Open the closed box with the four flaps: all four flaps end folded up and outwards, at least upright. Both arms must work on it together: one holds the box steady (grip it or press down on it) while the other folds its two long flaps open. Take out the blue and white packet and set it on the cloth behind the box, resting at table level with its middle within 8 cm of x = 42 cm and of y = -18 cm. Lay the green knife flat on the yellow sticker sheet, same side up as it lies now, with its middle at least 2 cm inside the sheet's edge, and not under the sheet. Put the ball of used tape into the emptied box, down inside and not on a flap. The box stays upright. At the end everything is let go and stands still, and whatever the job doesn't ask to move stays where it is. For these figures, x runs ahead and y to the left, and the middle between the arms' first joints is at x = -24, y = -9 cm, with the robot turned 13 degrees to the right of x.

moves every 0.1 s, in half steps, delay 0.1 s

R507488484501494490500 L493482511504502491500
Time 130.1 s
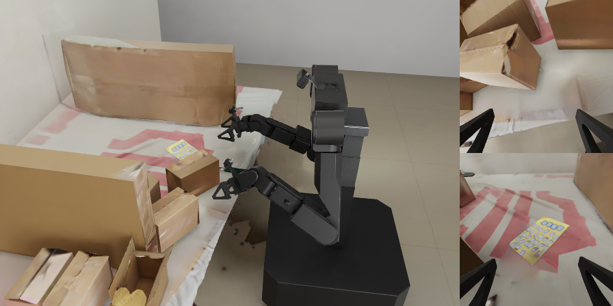C535 R485772680407535511512501599099e601785677 L488775566423563509543542580098e582777520

R514478469501488481500 L486464524508504482500
R514446453502480480500 L464428537512508484500
R517434442504476475500 L462418547513510479500
R519430441504476475500 L459418549512508477500
R520432438502476476500 L461426548508512474500
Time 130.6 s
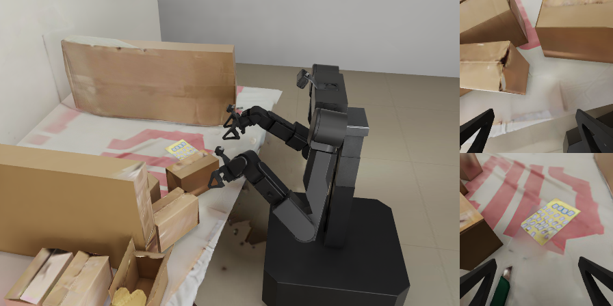C535 R491767670421561499497499600099e590781685 L484760579441576526555514582098e557768518

R521436440504476475500 L464438518492516474500
R520438438503474473500 L463434535503512473500
R514448455508476482500e325270803 L473450541506508478500e411396498
R526476481519480477500e344260735 L472462516500502488500e446422499
R529500490516486479500e406340621 L486490499499500491500
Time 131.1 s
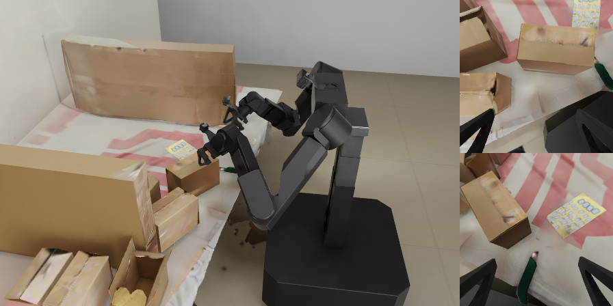C535 R493754658435575486483504598099e567763712 L477744586460585533565501576098e525735503

R520506495513490490500e461426545 L493504500
R512508493502496496500 L499508498
R508506491 L500508500
R507504492 L499508498
R507504492 L499508498
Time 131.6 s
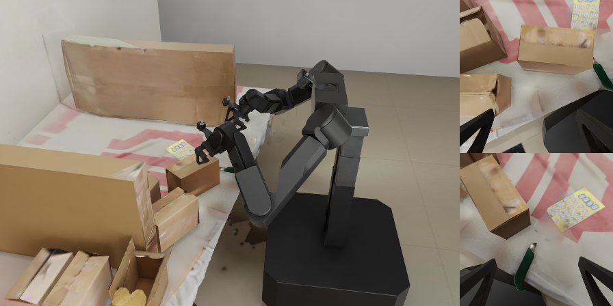C535 R495754658439578488480499598099e557747724 L476744586461586533565501576098e523732503

R507504492 L502506499
R505504493
R504504495
R502502496
R502502496
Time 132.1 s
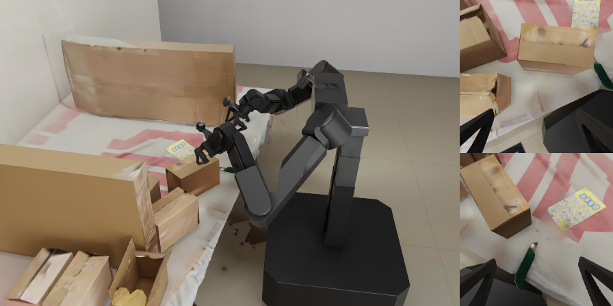C535 R495754658439578488479499598099e557747724 L476744586461586533565500576098e523732503

hold
hold
hold
hold
R508526498500508496472
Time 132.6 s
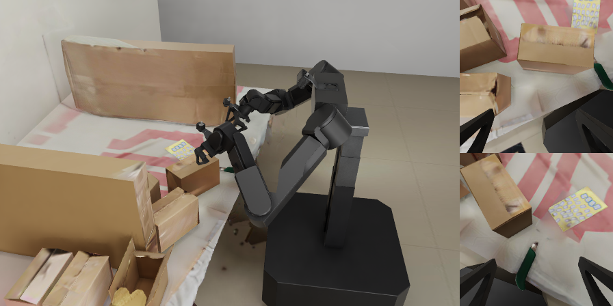C535 R496755657439578487479499598099e556747723 L476744586461586533565500576098e523732503

R518550495501516490472
R530582488502522483485e459474493
R528588493506526483500
R522588499508526486500
R522594499508524486500
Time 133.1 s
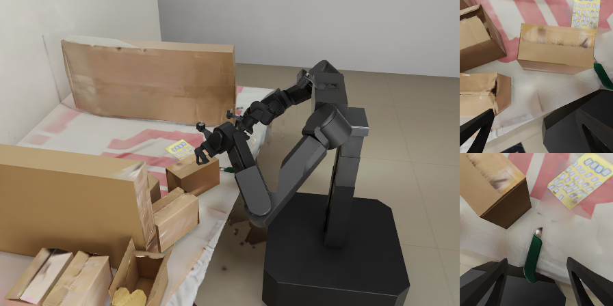C535 R503772655446584498501503600071e550746720 L476744586461586533565500576098e523732503

R526598492505522485500
R522596494506522487500
R520582498505516488500
R512562500505508493500e531542482
R504530507502506496500e525526495
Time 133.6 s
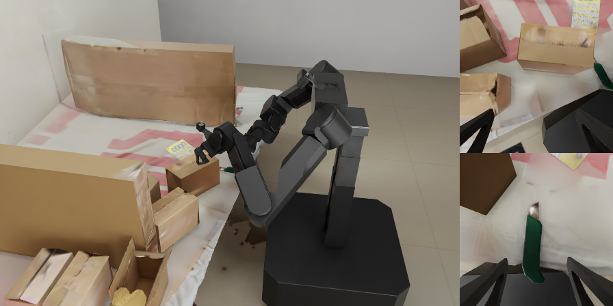C535 R510792652456590506514500599071e548752713 L476744586461586533565500576098e523732503

R496510509500506500500
R486496508
R486496508
R492500507
R495500507
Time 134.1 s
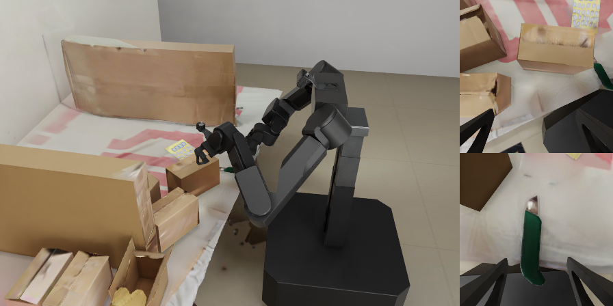C535 R510794652456590506516501599071e551755712 L476744586461586533565500576098e523732503

R495500507
R496500505
R498502504
R498500504
hold
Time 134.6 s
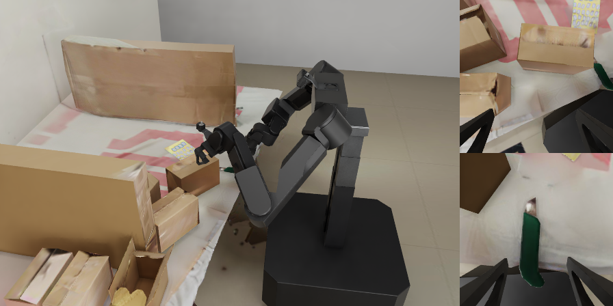C535 R509794653456590507516500599071e552756712 L476744586461586533565500576098e523732503

hold
R495532496
R488566491
R501574495
R504556495
R498528501
R499518498
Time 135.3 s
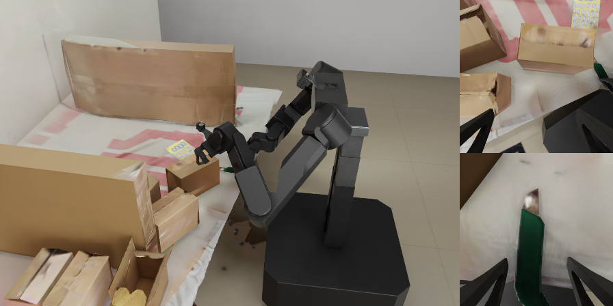C535 R508806652456589507516500599071e560763710 L476744586461586533565500576098e523732503

R501510495500500500495e515516489
R501504495500500500495e511512491
R501502495500502500490
R500500496500500500490
R497498495500498500490
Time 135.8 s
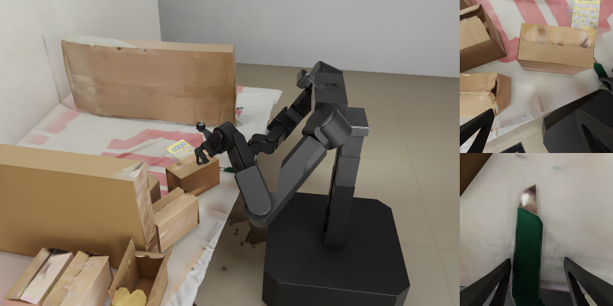C535 R508808653456590508517499599061e563765709 L476744586461586533565500576098e523732503

R497498495500498500490
R498498497499500503490
R498498497498500501490
R501500497500500500490
R500498500500500500490
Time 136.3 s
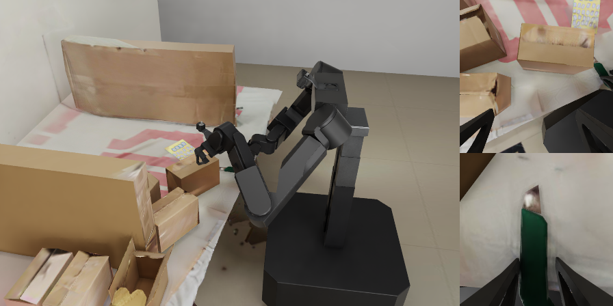C535 R507807652456589508517499599042e563765709 L476744586461586533565500576098e523732503

R500500500500500500490
R500500500500500500495
R500500500500500500495
R491470505500500500495
R484440512500500500505
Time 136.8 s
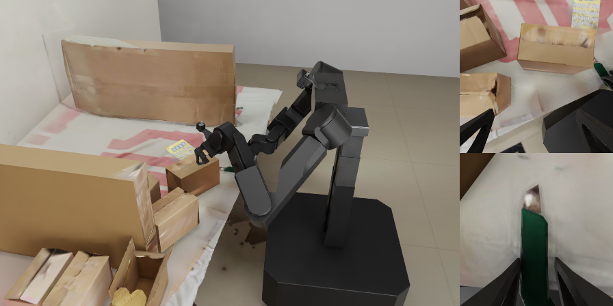C535 R508807652459591508518499598041e560763709 L476744586461586533565500576098e523732503

R469414515501498506500
R468408521502498508500
R483446514
R492478507e499490510
R507500505
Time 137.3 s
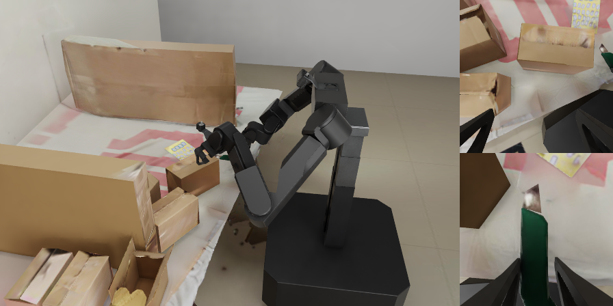C535 R503792654456589508517499599041e551755712 L476744586461586533565500576098e523732503

R506502506
R503500505
R501498506
R503500505
R503500505
hold
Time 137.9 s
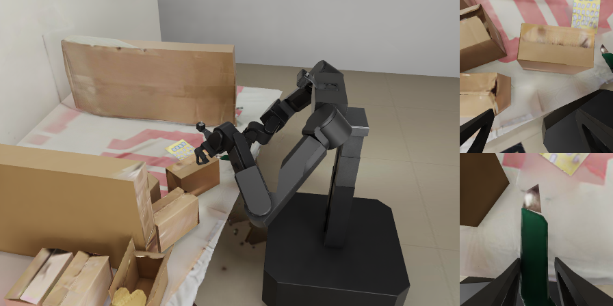C535 R503793655456589508517499599041e553756713 L476745586461586533565500576098e523732503

hold
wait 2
R462496526
R424494553497500499500
R399490581501508502500 Le493468488
R397494586503512501500 Le491456484
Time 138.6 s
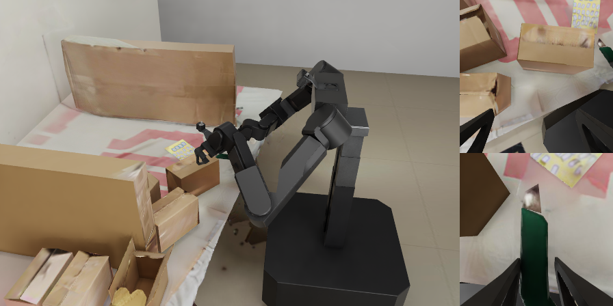C535 R494792661457590505514501599041e554754716 L477746587463586534565498576098e523731503

R392494578502510503500 L496494493495500503500
R391496576502508503500e470464512 L498494504
R394506577502508499500e464466505 L501498506e492462491
R391504579504508500500 L500498507e490452487
R393514571502510499500 L501500495
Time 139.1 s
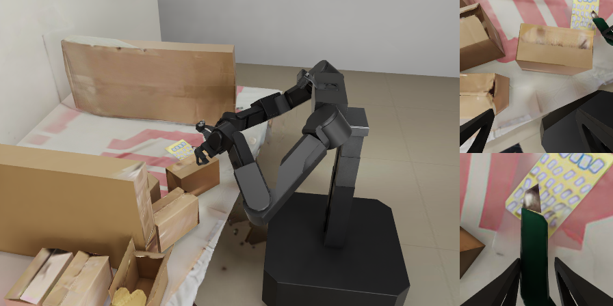C535 R472792675456589506515501599041e550748718 L476745586462586533565500576098e522725501

R393520554502506499500 L500504493
R402526542 L502504499e494460490
R408530545501506497500 Le493450488
R434542538501508497500 L495494491
R456550528501508497500
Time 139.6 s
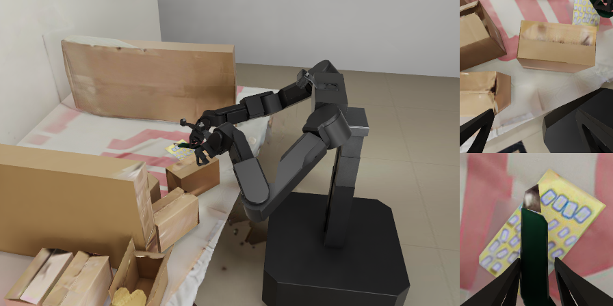C535 R449798687455589508516500599041e541744713 L476745585462587532565501576098e521718499

R482548508 L500500504
R492536502 L502502503e494462494
R494518497 Le493458495
R497512490 L498498492
R496506489497500499521 L499502498
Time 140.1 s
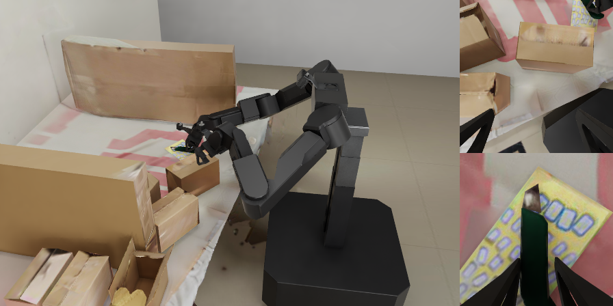C535 R445806691456589509518498598041e537745709 L477745586462587532565500576098e520713498

R495502487497500499521
R496502489497500499514
R494502490
R494502490
R498502492
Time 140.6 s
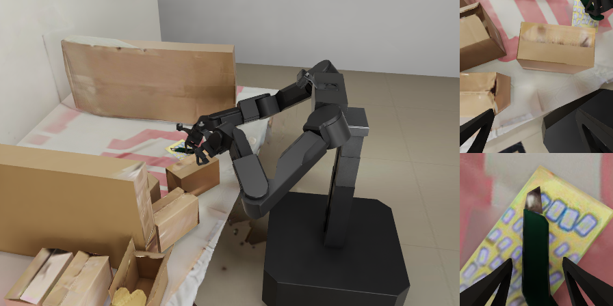C535 R445807690456589509518499598061e537745709 L477745586462587532565500576098e520713498

R498500497
hold
hold
R505468497
R511438496
R514416485506482510500e526492538 Le498480497
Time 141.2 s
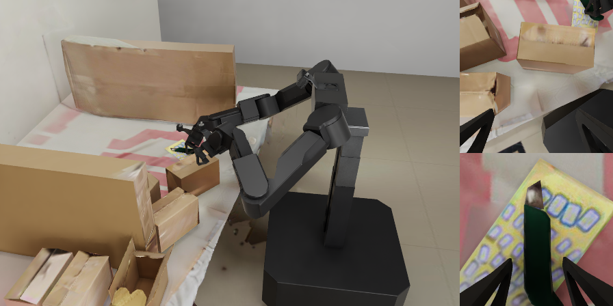C535 R447805689459591508519500598061e538745709 L477745586462587532565500576098e520712498

R520416486515468514500e534490547 Le498476497
R534434476515460514500 L499498494
R545456470520454514500
R552470466524448514500 L484508516498502497460
R552472461527444515500 L467514531494504494460
